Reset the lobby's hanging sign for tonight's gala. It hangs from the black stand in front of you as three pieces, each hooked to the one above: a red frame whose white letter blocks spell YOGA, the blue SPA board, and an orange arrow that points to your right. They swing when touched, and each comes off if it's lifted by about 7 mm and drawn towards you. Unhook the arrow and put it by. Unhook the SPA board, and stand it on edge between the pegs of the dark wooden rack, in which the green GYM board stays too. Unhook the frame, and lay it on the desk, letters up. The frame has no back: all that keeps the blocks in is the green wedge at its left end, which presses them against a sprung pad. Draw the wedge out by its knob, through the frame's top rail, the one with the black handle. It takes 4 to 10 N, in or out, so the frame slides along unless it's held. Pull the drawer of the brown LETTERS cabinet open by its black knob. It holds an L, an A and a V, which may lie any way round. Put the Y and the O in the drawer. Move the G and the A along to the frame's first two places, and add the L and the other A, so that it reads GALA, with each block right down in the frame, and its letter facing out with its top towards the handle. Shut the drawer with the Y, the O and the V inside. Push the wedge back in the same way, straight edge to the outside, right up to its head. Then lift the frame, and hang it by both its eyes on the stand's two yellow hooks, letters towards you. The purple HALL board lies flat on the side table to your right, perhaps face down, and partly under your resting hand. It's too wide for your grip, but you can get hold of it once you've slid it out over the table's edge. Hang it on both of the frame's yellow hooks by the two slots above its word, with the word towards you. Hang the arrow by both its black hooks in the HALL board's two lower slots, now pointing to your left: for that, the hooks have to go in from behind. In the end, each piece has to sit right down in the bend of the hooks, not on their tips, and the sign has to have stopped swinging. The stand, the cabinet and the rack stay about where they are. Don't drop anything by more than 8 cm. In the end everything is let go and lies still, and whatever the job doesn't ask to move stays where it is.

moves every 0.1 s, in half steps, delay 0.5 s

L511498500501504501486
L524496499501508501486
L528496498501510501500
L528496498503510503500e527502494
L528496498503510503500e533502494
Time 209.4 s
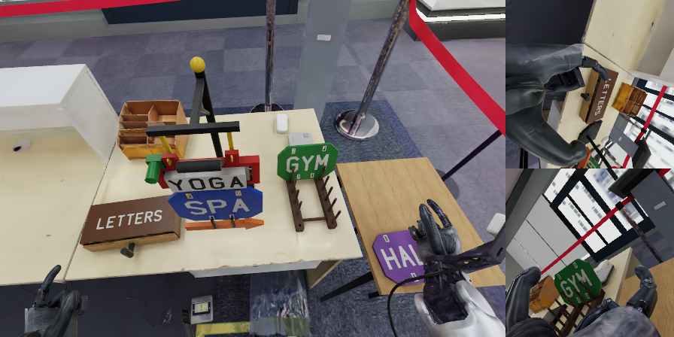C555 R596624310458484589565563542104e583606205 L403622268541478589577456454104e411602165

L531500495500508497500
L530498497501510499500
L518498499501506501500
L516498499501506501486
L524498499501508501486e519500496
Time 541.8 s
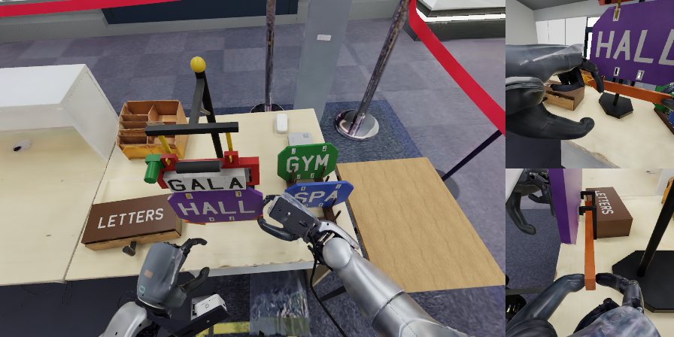C555 R499628304410544495495501600010e565599231 L469629282549569553508557419049e415606190

R503506489
R503506492
R503504497
R503504500
R503504500
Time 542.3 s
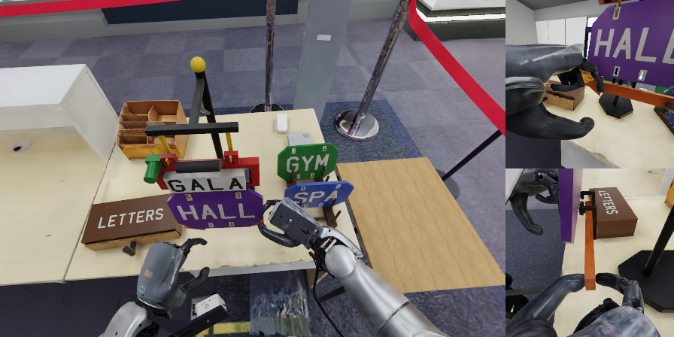C555 R499628301410543495495501600010e567601228 L469629282549569553508557419049e415606190

R503508500
R501510499
R500506500
hold
hold
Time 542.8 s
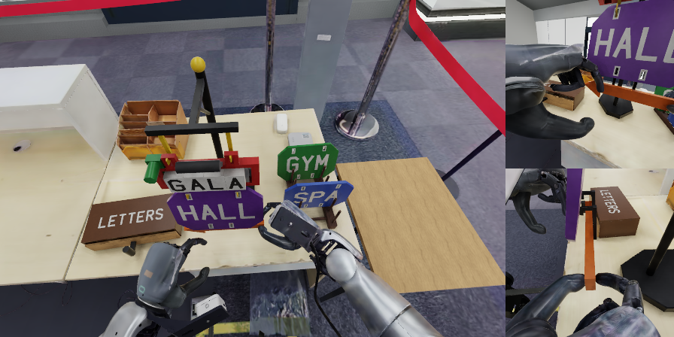C555 R499628300410543495495502600010e568601227 L469629282549569553508557419049e415606190

hold
R500504506
R500506508
R500502506501500499514
hold
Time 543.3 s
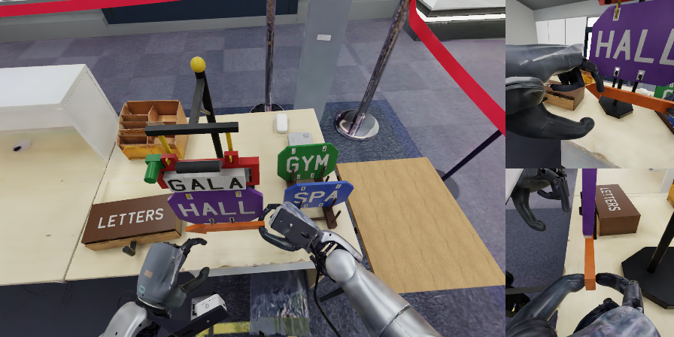C555 R500630300410544495495502600010e568601227 L469629282549569553508557419049e415606190

R500500500500500500496
R500500500500500500491
hold
hold
hold
hold
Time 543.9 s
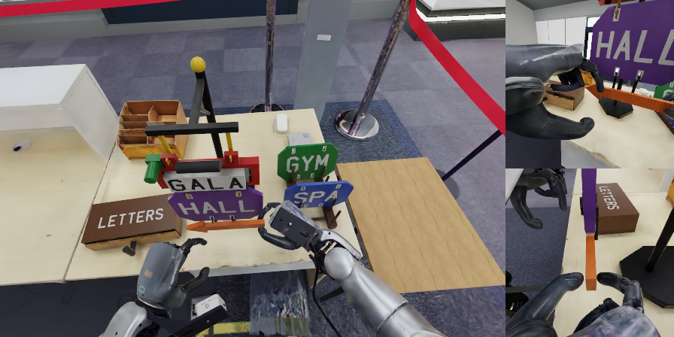C555 R500631301410544495495501600015e567601228 L469629282549569553508557419049e415606190

R500500500500500500510
R500500500500500500510
hold
hold
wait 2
R500500500500500500524
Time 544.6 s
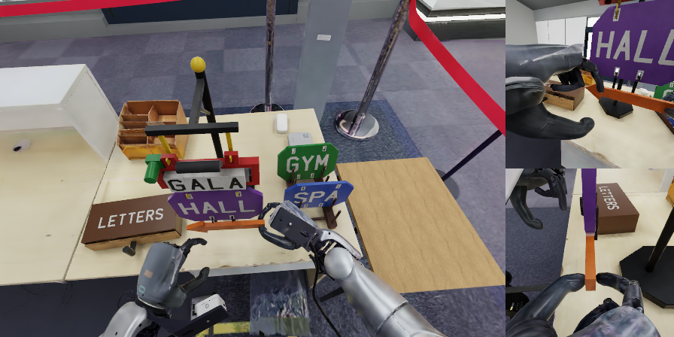C555 R500630301410544495495501600013e567601228 L469629282549569553508557419049e415606190

R500500500500500500524
R500500500500500500511
hold
hold
hold
R513494502
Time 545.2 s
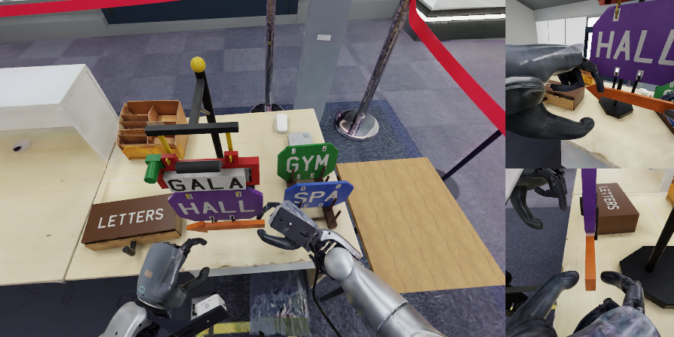C555 R500630301410544495495501600031e567601228 L469629282549569553508557419049e415606190

R525488501
R532490503
R528494501
R523496501
R514500498
R513500499
R513498499
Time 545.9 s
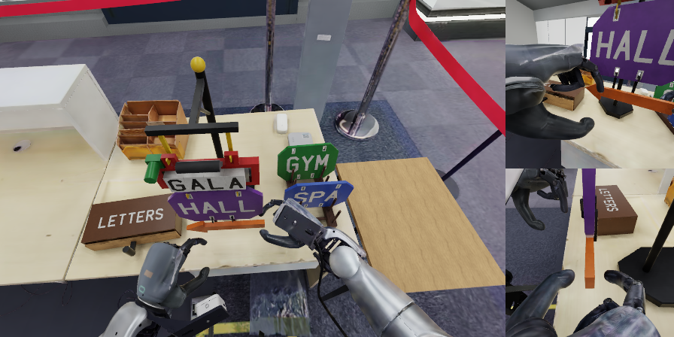C555 R502628301410544495495501600036e569601228 L469629282549569553508557419049e415606190

R514498501
R514498501
R514498501
R513500499
R507502499
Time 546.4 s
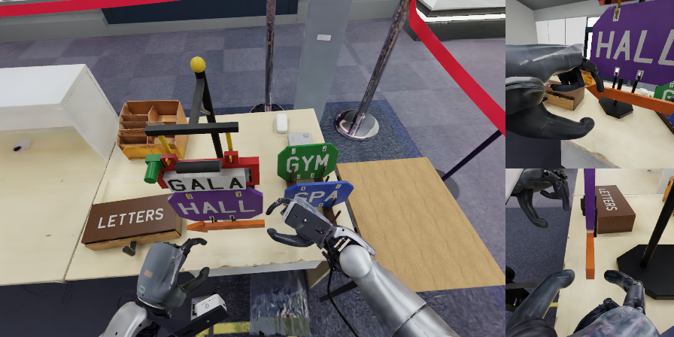C555 R506627301410544495495501600036e573601227 L469629282549569553508557419049e415606190

R504502499
hold
R503504500
R503504500
hold
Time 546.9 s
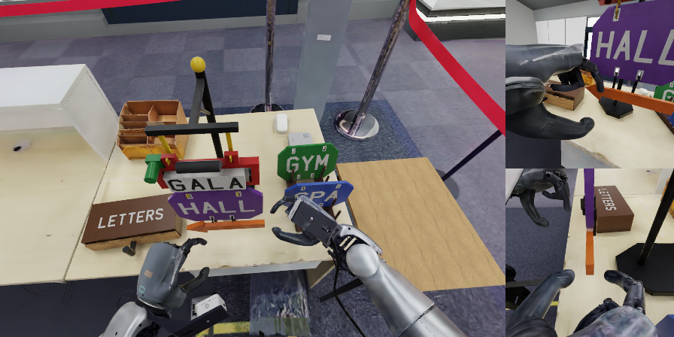C555 R508626301410544495495501600036e575601226 L469629282549569553508557419049e415606190

hold
hold
R510498490500500500511 L497494491500500500506
R519496482500500500511 L494488481500500500506
R523500478499500499506 L489490477
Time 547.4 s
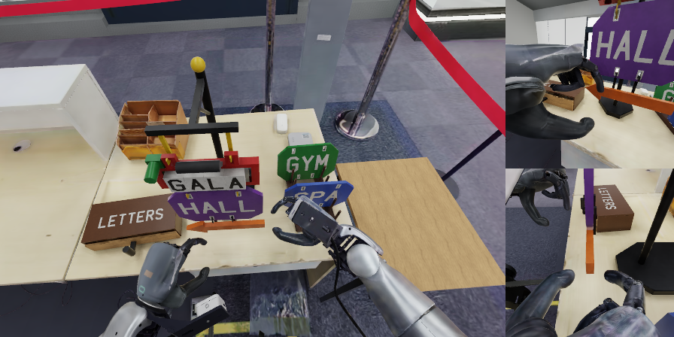C555 R509626301410544495495501600036e575601226 L469629282549569553508557419049e414606189

R522500477 L489492477
R522498477 L491490478
R518500484 L492492483
R518500484499500499511 L491494481500500503505
R519498479500500500511 L489492480500500503505
R521498478500500500506 L489492480
R519498479 L491492481
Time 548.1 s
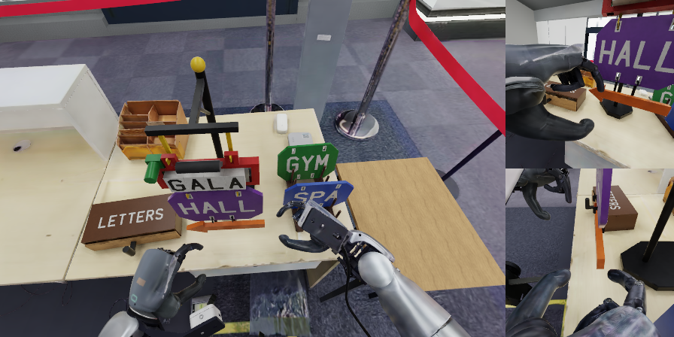C555 R513624297410544495495501600044e580602222 L467626278549568554508558419052e412606185

R519500482 L492492483
R518500484 L492494483
R513500488 L493496487
R512500489499502499505 L495500494
R512500489499502499505
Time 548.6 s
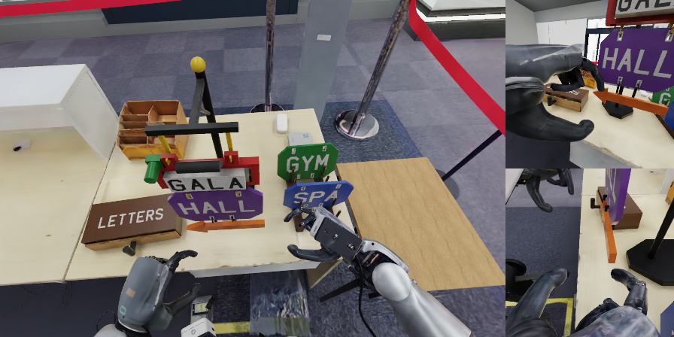C555 R517623292410544495494500600053e585603217 L466623273549569554508558419055e410605181

R512500489
R510500490
R510500490
R509502492
R509502492
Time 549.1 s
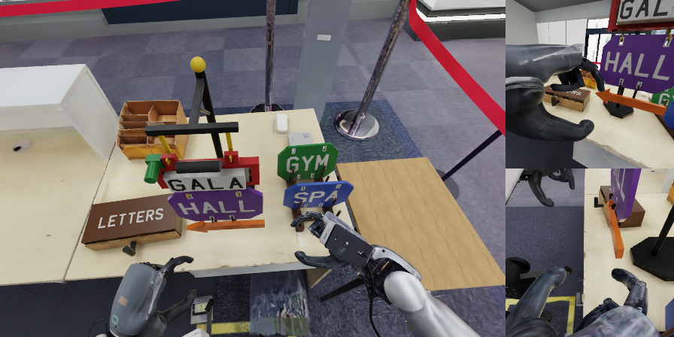C555 R520622289410544495495501600055e588603213 L465621270549569554508558419055e408605178

R507500493
R509500495
R509500495
R509500492
R509500492
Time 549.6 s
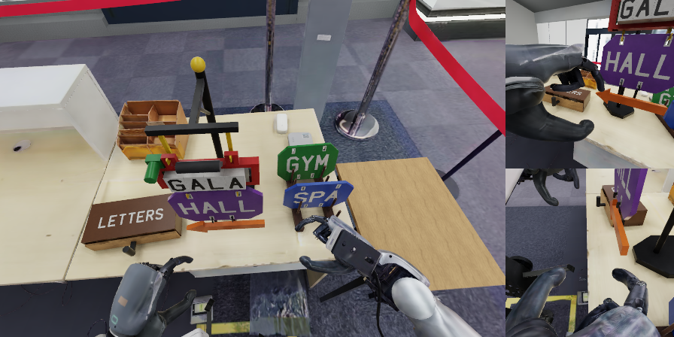C555 R522622287411544495495501600056e590603211 L464621270549569554508558419055e408605178

R509500492
R507500493
R507500493
R507500496
R504502499
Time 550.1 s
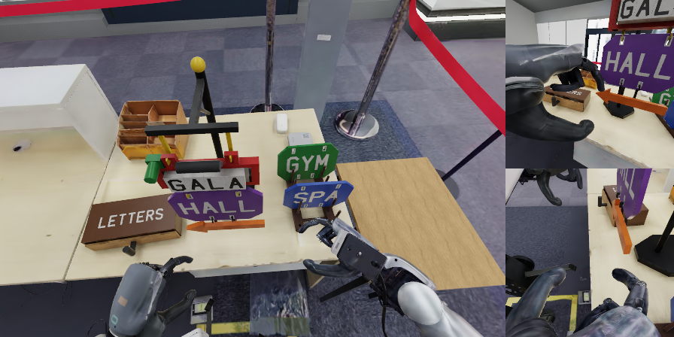C555 R524621285411544495495501600056e592603209 L464621270548569554508558419055e408605178

hold
hold
hold
hold
hold
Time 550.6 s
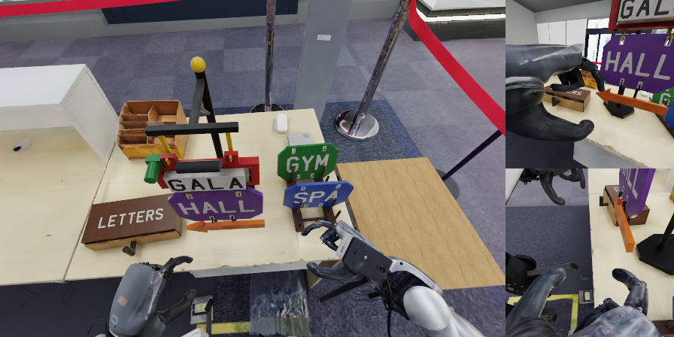C555 R525621284411544495495501600056e594602208 L464621270548569554508558419055e408605178

hold
hold
hold
hold
hold
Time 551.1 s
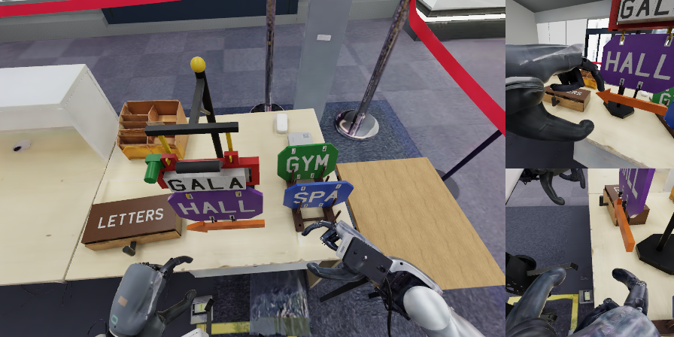C555 R525621284411544495495501600056e594602208 L464621270548569554508558419055e408605178

hold
hold
hold
hold
hold
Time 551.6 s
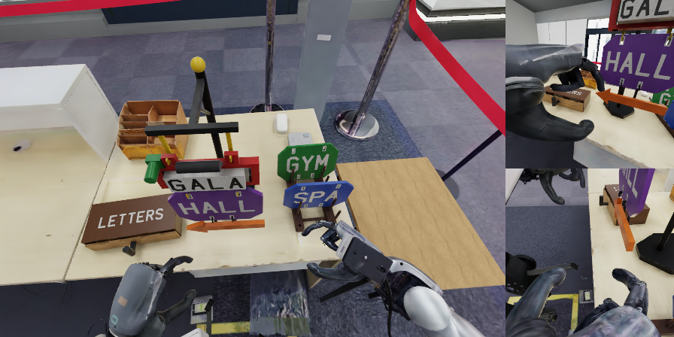C555 R525621284411545495495501600056e594602208 L464621270548569554508558419055e408605178

done
